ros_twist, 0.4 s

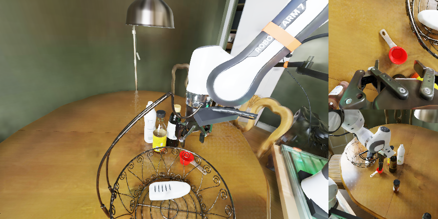R 451 90 94, -8 8 -99, 61 79 1, 81. Camera 364 487 461, 42 -76 -50, -85 -52 6

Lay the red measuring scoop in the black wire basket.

twist: {linear: {x: 0.013, y: 0.023, z: -0.009}, angular: {x: 0.01, y: 0.03, z: -0.24}}
gripper: {position: 0.080}
